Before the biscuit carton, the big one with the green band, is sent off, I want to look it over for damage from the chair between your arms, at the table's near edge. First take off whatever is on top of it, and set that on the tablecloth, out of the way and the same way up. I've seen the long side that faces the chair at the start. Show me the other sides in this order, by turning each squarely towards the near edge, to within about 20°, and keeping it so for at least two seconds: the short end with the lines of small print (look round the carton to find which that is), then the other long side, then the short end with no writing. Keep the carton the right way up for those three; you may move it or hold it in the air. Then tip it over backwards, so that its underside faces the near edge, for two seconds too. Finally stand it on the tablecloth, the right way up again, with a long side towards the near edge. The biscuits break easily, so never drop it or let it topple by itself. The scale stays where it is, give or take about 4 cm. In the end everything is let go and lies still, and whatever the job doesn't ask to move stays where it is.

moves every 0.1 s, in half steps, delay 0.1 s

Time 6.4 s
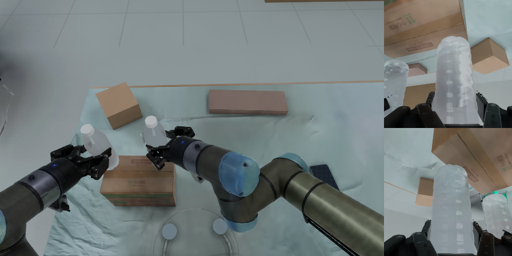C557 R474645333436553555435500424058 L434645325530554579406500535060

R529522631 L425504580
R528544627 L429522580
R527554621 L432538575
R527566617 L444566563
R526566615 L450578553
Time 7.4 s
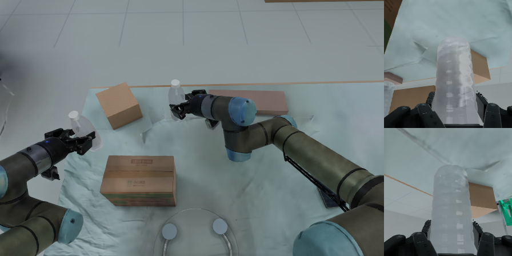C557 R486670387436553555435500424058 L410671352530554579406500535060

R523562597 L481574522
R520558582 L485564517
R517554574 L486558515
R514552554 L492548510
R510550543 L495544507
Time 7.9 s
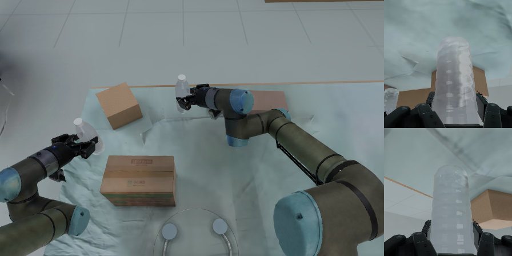C557 R490684406436553555435500424058 L406686356530554579406500535060

R506546525 L498536502
R505538515 L496530503
R506528509 L498520502
R503520508 L498516502
R503508506 L500508500
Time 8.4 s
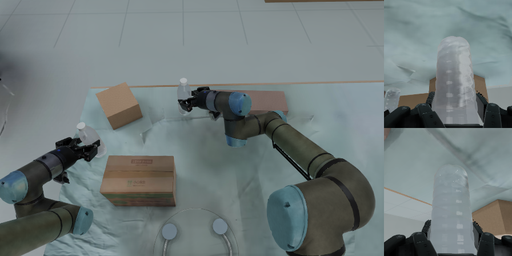C557 R491694410436554555435500424058 L405693357530554579406500535060

R503502504
R502498502
R502498502
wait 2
R502498502500500500530 L500500500500500500528
R500498502500500500530 L500500500500500500528
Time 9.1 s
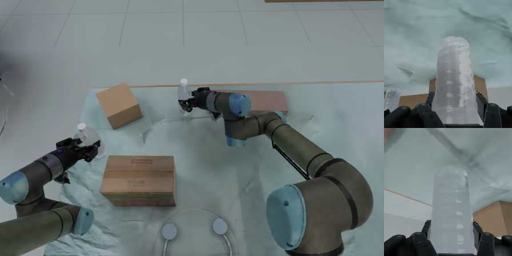C557 R491694411436553555435500424058 L405694357530554579406500535060

R500500500500500500530 L500500500500500500528
R500500500500500500522 L500502500500500500520
R500502500500500500510 L500502500500500500507
hold
hold
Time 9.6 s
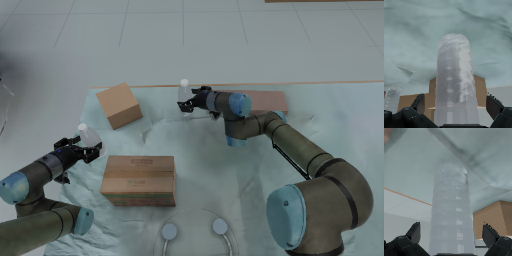C557 R491694411436553555435500424087 L405694357530553579406500535087

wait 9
R514488489 L495488483
R526478477 L488478468
R546454461 L478454445
R553434454 L474438435
R561412445 L474414423500504502500
R561402441502498500500 L478404419498506502500
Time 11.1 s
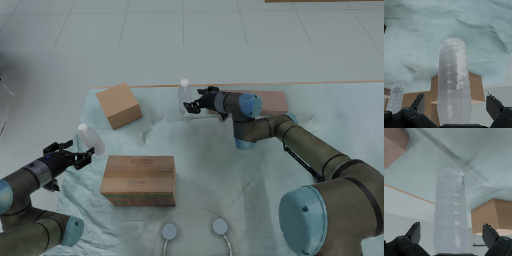C557 R499687404436553555435500424087 L401686347530554579406500535087

R544420437503494495495 L497420427494524511486
R525446437503492491495 L515446436489540516486
R501476427505488485486 L531474454486552523475
R492484418507486481491 L532482462485550521488
R481492394510480474478 L533490470487548520478
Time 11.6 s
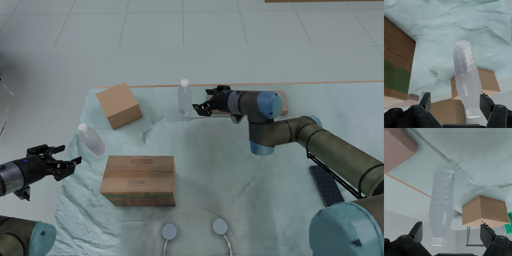C557 R506674390436556553440506421078 L403674332542563565419494558067

R481490378511478470487 L531490470487546519489
R478490364513474467475 L531490470489546518479
R478490364513474467487 L531490470487546519489
R478492364513474467475 L532492472487546519479
R478492364512474465486 L534492472487546520489
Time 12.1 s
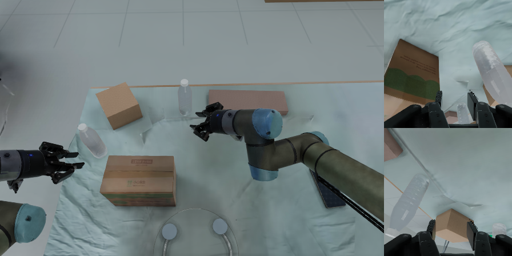C557 R502672362442566547459526413047 L410673325551576540446492584039

R479492368511476468475 L532492472489544518480
R480492372511476468487 L530490472489544518490
R482494383509478472479 L526492475489538516483
R483494391510478474490 L524492477491536516492
R486494407508482478484 L521496480492530514487
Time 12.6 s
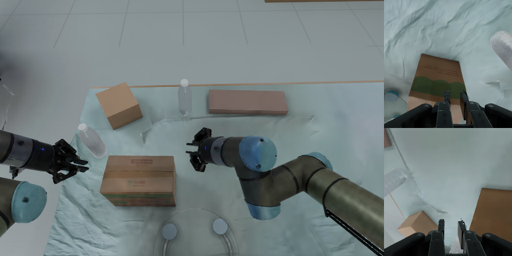C557 R497671334451576543484541410017 L417671319548586515478495597014

R487494415509484480493 L517496483492528512494
R490496431507488483488 L516498485493522509490
R491496439505488485494 L514496489495520509495
R496498464503494491495 L509498494497512507500
R499498482 L504498499498506502500
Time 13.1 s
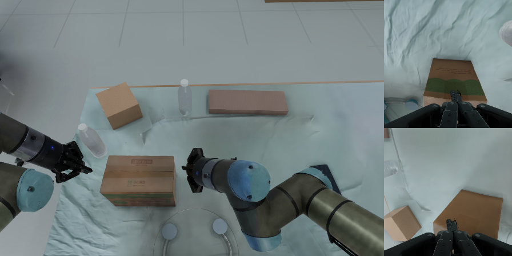C557 R495670318457580542500547412000 L420671315543590501497500600000

R501500496
hold
hold
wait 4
R494526501 L502524502
R489550504 L505550505
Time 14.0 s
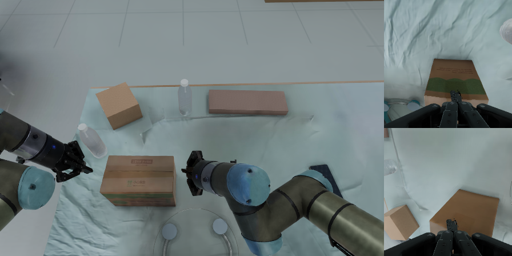C557 R495670316457580542501547412000 L421671315542591500499500600000

R485574507 L507572505
R485576507 L507574507
R483568505 L511564504
R480558503 L513556504500502500500
R474534503 L523534502
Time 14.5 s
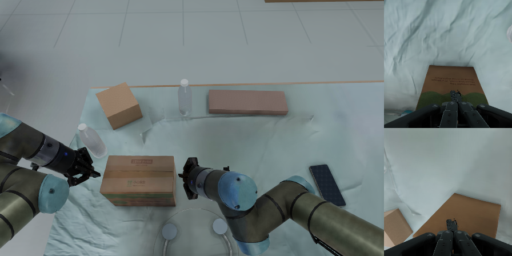C557 R491684317457580542501547412000 L422685317542591501499500600000

R470518503 L527520501
R471502499 L528502499
R479500496 L522498498
R487498494 L512498498
R489498496 L508498499
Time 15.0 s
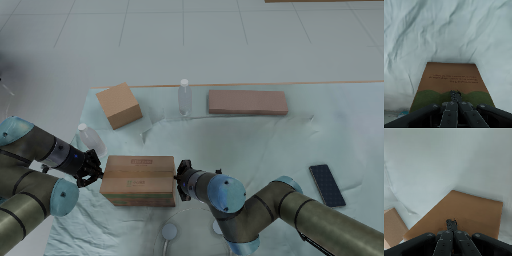C557 R487687317458580542501547412000 L427688317542591500499500600000

R491498497 L506498497
R494498499 L506498497
R494498499 L506498497
R494498499 L506498499
R494498499 L506498499
R494498499 L506498499
R494498499 L506498499
R494498499 L504498499
R494498499 L504498499
R494498499 L504498499
R494498499 L506498499
R501484504 L511482496500496500500
R506468509500494502500 L517468493500494500500
R530456529500476502500 L543456480500478500500
R547454547500462502500 L566458472500466498500
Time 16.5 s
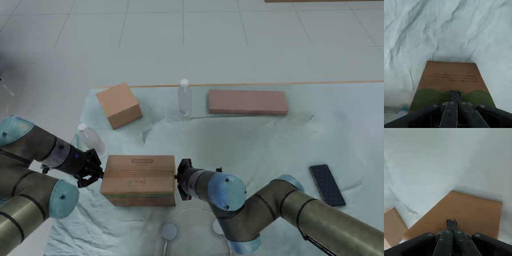C557 R488685318457581541503546411000 L429685316541591502496500600000

R566460564500448502500 L597460461502450498500
R567462568500444502500 L607462461502446498500
R565464568500442502500 L615466460502444500500
R558466563500444502500 L617466463502446498500
R551474558500444502500 L618472465502448498500
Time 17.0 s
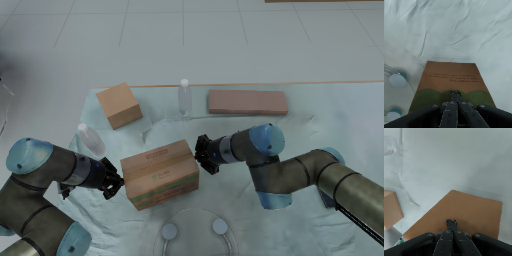C557 R503677332445581521537546419000 L449678308537591517458500591000

R546480555501444504500 L620474469502448498500
R542484552501446504500 L621480475502448498500
R539488548498448502500 L624482478502448498500
R534494543498450502500 L625486482502450498500
R531496539498450502500 L625488486502452500500
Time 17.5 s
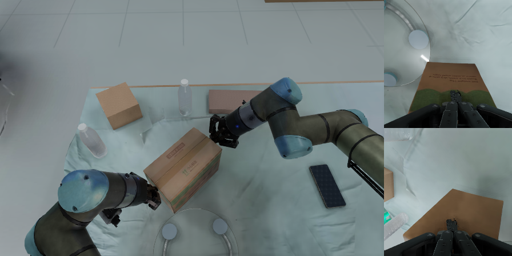C557 R515674345441581497566547441000 L475674301527591531425500566000

R530500533498450502500 L624492490502452500500
R528500530498450500500 L623492495504452499500
R529504527498452500500 L626496502502452498500
R526504522498452500500 L622496503504452497500
R526508520498454502500 L622500511502454500500
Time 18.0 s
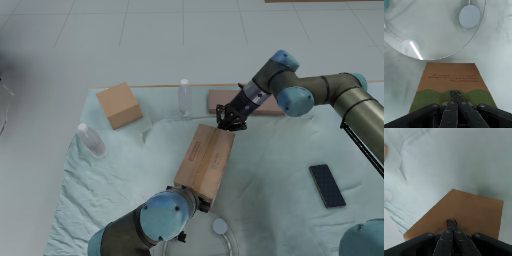C557 R522673353446580475584547471000 L503674297514591539406500534000

R523510514498456500500 L614502511502454500500
R522520510498462500500 L600512517502460500500
R519526505498466498500 L586520515504464499500
R510542500498476500500 L558536516502476502500
R506552497496484501500 L537544514502484500500
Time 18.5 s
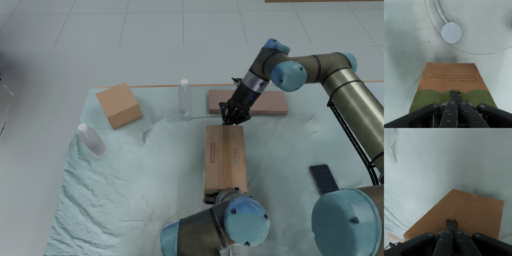C557 R528676358456581460588547498000 L527678298501591541400500503000

R501552494496492501500 L514544510502492500500
R501546494496494499500 L510536510504494499500
R499534492 L502526510
R499530492 L502522510
R499518492 L499508508
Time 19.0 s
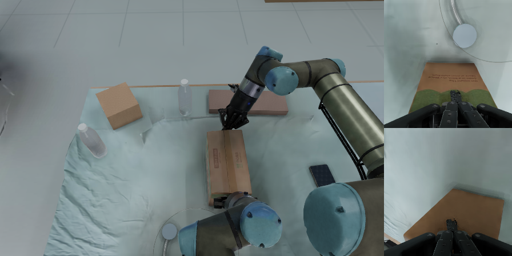C557 R529686358459580457588547503000 L531687299498591541400499497000

R499510492 L497502509
R499506492 L495500507
R498506490 L495500507
R498506490 L495500507
R498504490 L495500507
R499502492 L495500509
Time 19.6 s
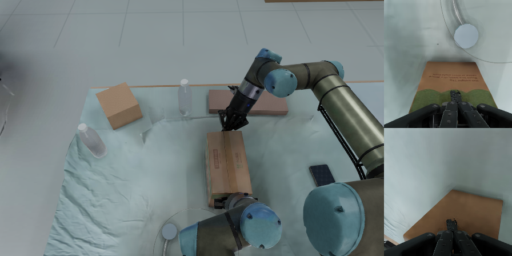C557 R529687358459580457588547503000 L531687299499591542400500497000

R499502492 L495500509
R499502492 L495500509
R499502492 L495500509
R499502492 L495500509
R499502492 L495500509
R499502492 L495500509
R499502492 L495500509
R500496510 L492494491
R503492526 L491490473
R520464535 L474460466
R538440530 L462434470
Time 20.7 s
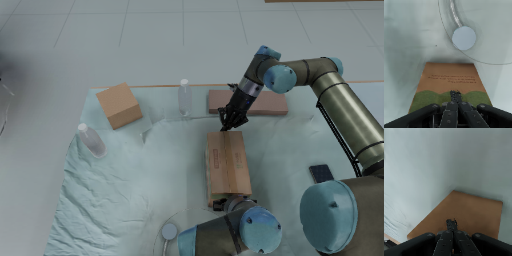C557 R529685360459580456588547503000 L530686296498591542400499497000

R557422510500514500500 L446416491500514498500
R558424496500526500500 L444420504500526500500
R550448475500544502500 L452448525498544500500
R535470467502552502500 L466472536500552500500
R525494455500558500500 L476496547500558500500
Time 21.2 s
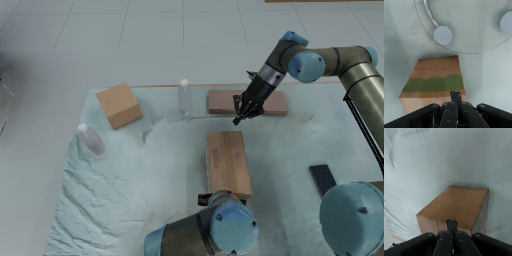C557 R540672360452580464587547487000 L520671296506591542401499515000

R523496457500558500500 L477498545500558500500
R523500457500558500500 L478500547500558500500
R523500457500558500500 L479500544500558500500
R523498455500558500500 L479500544500556500500
R523498457500558500500 L479504544500556500500
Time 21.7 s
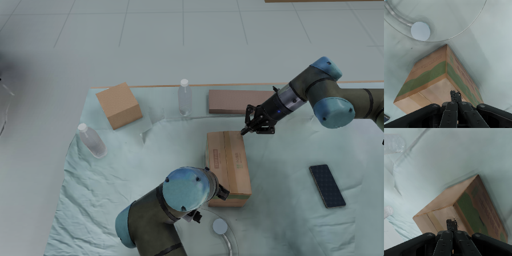C557 R544671350441580489573547450000 L515671307524591535418500558000

R523500457500558502500 L480504546500558500500
R523500457500558502500 L482504546500558500500
R523500455500558502500 L481502544500558500500
R525500455500558500500 L479502544500556500500
R525502457500558500500 L477504545500558500500
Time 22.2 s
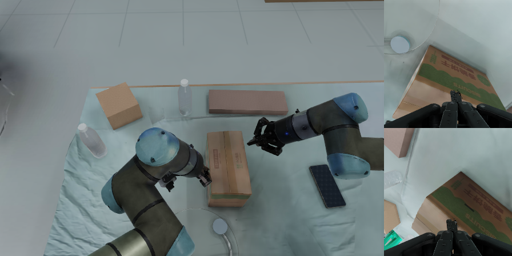C557 R549671340442580517543547423000 L510671317537591521452500588000

R525502457500558500500 L479504544498558500500
R523500457500558500500 L479504544498556500500
R521500456500556500500 L481502542500554500500
R514500473500534500500 L486502527500534500500
R506500489500514500500 L494502511500516500500
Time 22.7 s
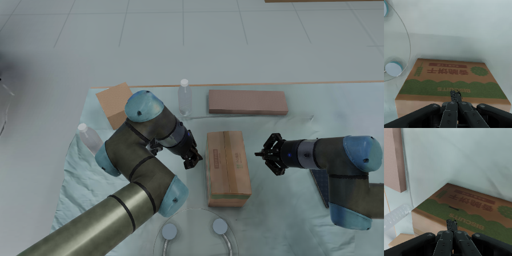C557 R554672330455580540505547412000 L506672327542591503493500600000

hold
hold
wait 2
R498524502 L504524499
R494548501 L510548500
R492568499 L514568502
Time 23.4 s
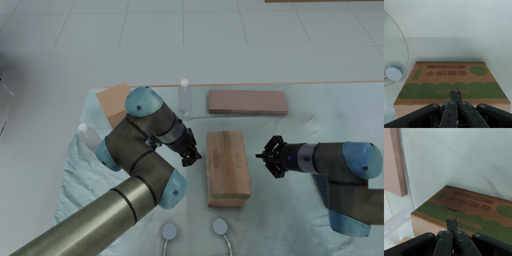C557 R555673330457580542503547412000 L506674328542591501497500600000

R489568498 L514568502
R487560498 L516560501
R483550497 L518552501
R475530496 L526532499
R471518497 L528516499
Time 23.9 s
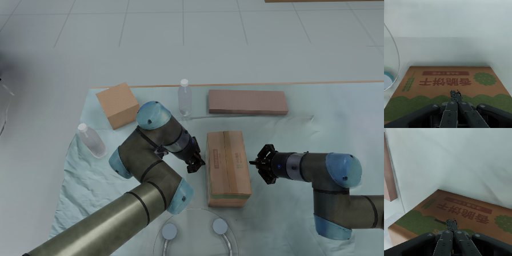C557 R552686330457580542503547412000 L509687328542591501497500600000

R473506497 L528500497
R479500498 L522494496
R487498496 L513496496
R491498497 L510496496
R493498497 L510496496
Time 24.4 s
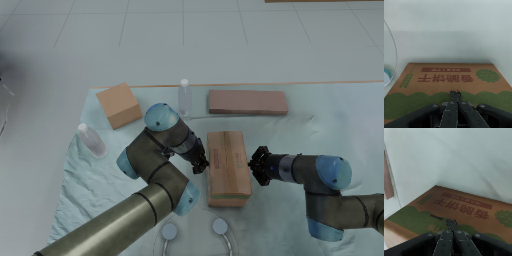C557 R548688329457580542502547412000 L513688328542591501497500600000

R494498499 L508496497
R494498499 L508496497
R494498499 L506496497
R494498499 L506496497
R494498499 L506496497
R494498499 L506496497
R496498499 L506496497
R496498499 L506496497
R496498499 L506496497
R496498499 L506496497
R496498499 L506496497
R493488507500486502500 L506486489500486500500
R491478516500470502500 L507474481500472500500
R487478529500450502500 L511474468502452500500
R485486531500440500500 L512478465504444497500
R482494534500434500500 L518486462502436498500
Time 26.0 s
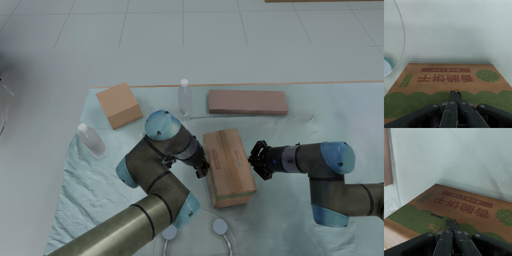C557 R547685332450580532520547414000 L514686325540591509477500597000

R477494532500434502500 L520486466502436498500
R473498531500436502500 L525488469502436498500
R470498528498436502500 L525488471504438497500
R468500524498436502500 L528488475502436498500
R463500521498434502500 L530490476502436498500
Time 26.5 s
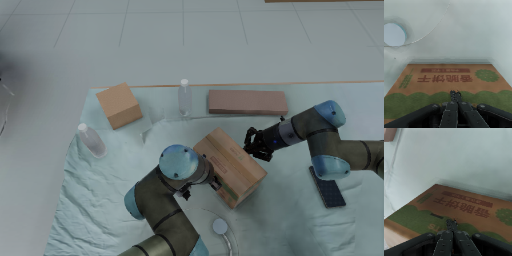C557 R543684340441581503560546435000 L518686317530591528432500574000

R460502517500434502500 L531492480502436498500
R460502513500434500500 L534492484504436497500
R459504509500436500500 L535494490502436500500
R458504505498436500500 L537496491502436500500
R460508501498440500500 L534500498502440500500
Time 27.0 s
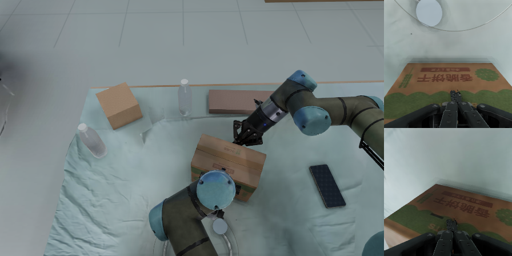C557 R536684345447580474584547472000 L525685312512591539405499531000

R461512497498442500500 L533504500504442497500
R471516495498458500500 L523508504502460500500
R479518494498472500500 L515508505502474500500
R490514492498490500500 L505504507502490500500
R495506493 L501500508502494500500
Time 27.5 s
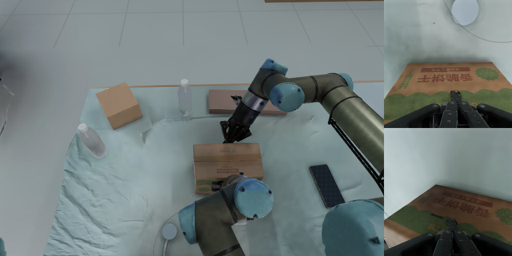C557 R530687346458580458588547502000 L530688311499591541400499498000

R497502492 L499496506
R497500492 L499496506
R497500492 L497496507
R497500492 L497496507
R497500492 L497496507
R497500492 L497496507
R497500492 L497496507
R497500492 L497496507
R497500492 L497496507
R497500492 L497496507
R497500492 L497496507
R500496510 L496492490
R501492528 L493488473
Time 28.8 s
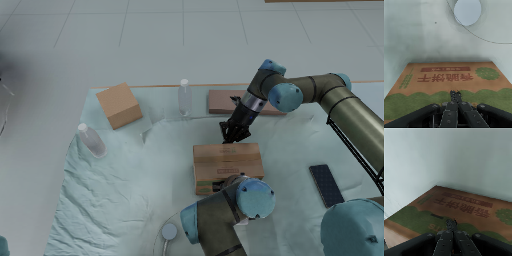C557 R529687346458580457588547503000 L531688311498591541400499497000

R518464535 L478458465
R538440530 L462432468
R559422512500512500500 L443414488502514500500
R565418503500526500500 L437418497502526500500
R560444485500544500500 L442446514500544500500
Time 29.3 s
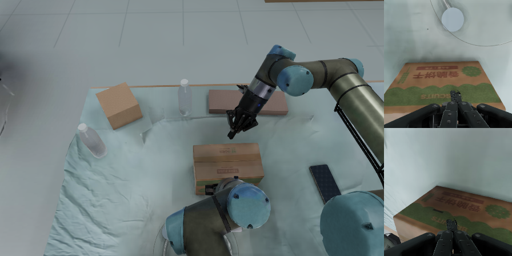C557 R536677351457580458588547499000 L523676306500591542400499501000

R547470480500552500500 L451470523500552498500
R538494471500556500500 L460494529500558500500
R536496473500558500500 L462496529500558500500
R536500471500558500500 L466500528500556500500
R538498471500558500500 L464500529500558498500
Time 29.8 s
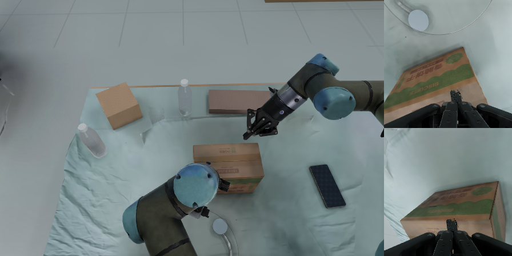C557 R546671346444580479581547464000 L513671311517591538409499541000

R538498471500556500500 L464500529500556498500
R538500471500558500500 L462498529500558500500
R536500471500558500500 L464500529500556500500
R535500469500558500500 L464502529500558500500
R536500471500558500500 L466502528500558500500
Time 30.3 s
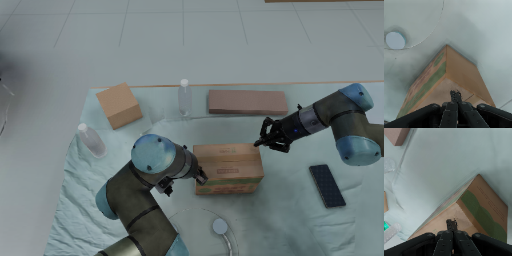C557 R555672339440580506556547432000 L505672318532591526436500577000

R538502471500558500500 L464502529500558500500
R540502471500558500500 L464502529500556500500
R540500471500556500500 L464502529500556500500
R540500471500556500500 L466502528500558500500
R538500471500556500500 L466502528500558500500
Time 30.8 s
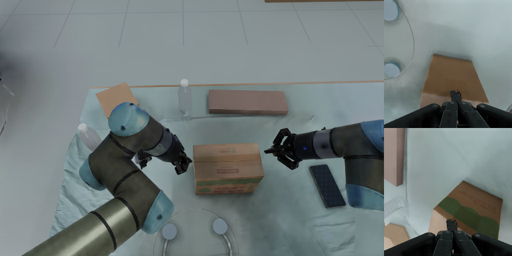C557 R563672333449580531521547414000 L497672324541591510477500597000

R525502481500536500500 L477502518500536500500
R511500492500516500500 L489500508500514500500
hold
hold
hold
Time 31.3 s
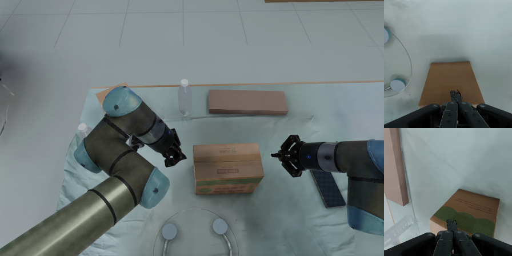C557 R567672330456580541503547412000 L493672327542591501497501600000

R496522501 L504522499
R492546501 L508546499
R490564502 L512566498
R490566500500498500500 L512566498500498500500
R486556500 L516558499
R482548499 L518550499
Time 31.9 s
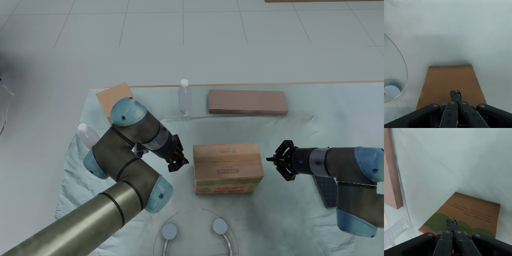C557 R566682331456580541503547412000 L495683327542591502496500600000

R473528499 L524530500
R471518497 L526518499
R473506497 L526502499
R479502496 L522496498
R489498498 L512494498
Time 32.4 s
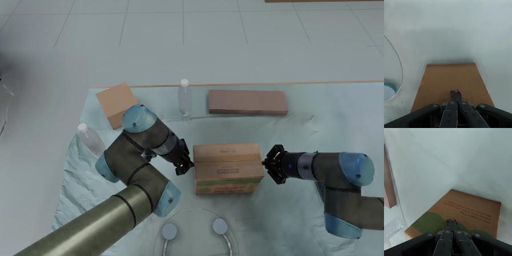C557 R560687330456580541504547412000 L500688327542591502496500600000

R493498497 L510496496
R496498499 L508496499
R496498499 L506496499
R496498499 L506496499
R496498499 L506496497
R496498499 L506496497
R496498499 L506496497
R496498499 L506496499
R496498499 L506496499
R496498499 L506496499
R496498499 L504498497
R496498499 L504498497
R494488511500488500500 L506488487502490498500
R492480522500476500500 L510476476502478498500
R487478541500456502500 L515474457502458498500
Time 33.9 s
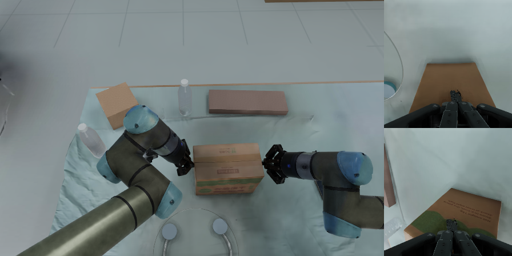C557 R560686331455581539507546412000 L501687326541591503492500600000

R482488550500446502500 L517478446500448500500
R474492557500438502500 L524486439500440498500
R469496556500438502500 L528486442502440498500
R465498553500438502500 L535490447504440497500
R458500548500440502500 L538490451502442498500
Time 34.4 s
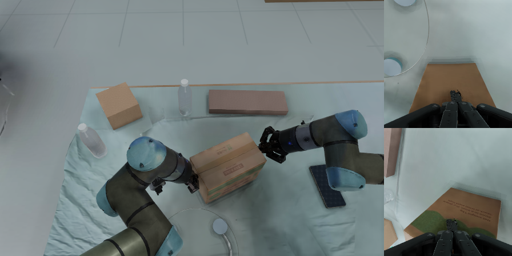C557 R556684343443581517543546422000 L504685314536591520451500587000

R453500543500440502500 L543492454502440498500
R448500540498438502500 L545490458502440498500
R443500534498438502500 L550492463502440500500
R442502530498438500500 L551492469502440500500
R441504523500440500500 L557494476502440498500
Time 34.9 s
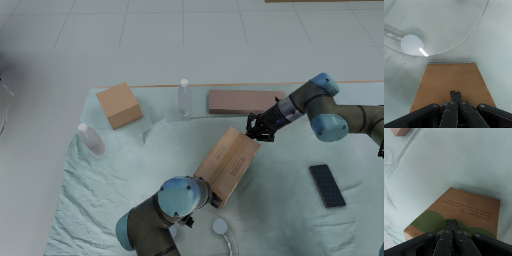C557 R546684353441580489574547451000 L514685304522591534417499555000

R438504519500438500500 L557496480502438498500
R437504511498442500500 L557498488502442498500
R438506507498444500500 L554498493502444500500
R451510498498454500500 L545504500502454500500
R461514497498462500500 L535506504502462500500
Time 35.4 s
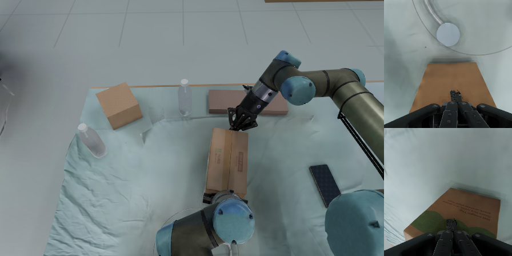C557 R534684358452580464588547489000 L526685299505591541401500513000

R475516494498476500500 L523510506502476500500
R479516494498482500500 L516508507502482500500
R488510492498492500500 L507506507502492500500
R493506493 L501500508
R499502492 L497498507
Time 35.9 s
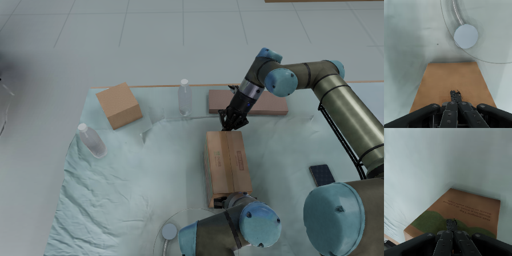C557 R529687358458580457588547503000 L531687299499591541400500497000

R499502492 L497498507
R499502492 L497498507
R499502492 L497498507
R499502492 L497498507
R499502492 L497498507
R499502494 L497498507
R499502494 L497498507
R499502492 L497498507
R499502492 L497498507
R499502492 L497498507
R499502494 L497496507
R499502492 L497496507
R502496512 L496492489
R505490530 L493486469
R525456538 L473452464
R544430531 L456426469
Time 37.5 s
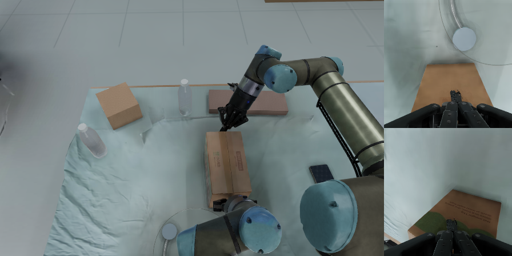C557 R529685361459580456588547503000 L530686296499591542400500497000

R558418506500514502500 L442412496507516505514
R557426490499530504500 L443422512514532508507
R545450470499546506500 L457450534519550513514
R532466464499550506500 L469472542520554513500
R523488455499552506500 L478492549520556513516
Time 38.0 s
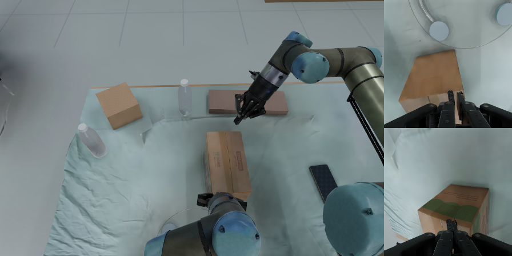C557 R540670360449578465586549486000 L519670297504587549402494518011

R523488457499554508500 L478492549522556512509
R521490458499554508500 L480494548522556512516
R521492456499554508500 L480494548523556514509
R521492456499552506500 L480496548520556513517
R521492456499554508500 L482496548520556513509
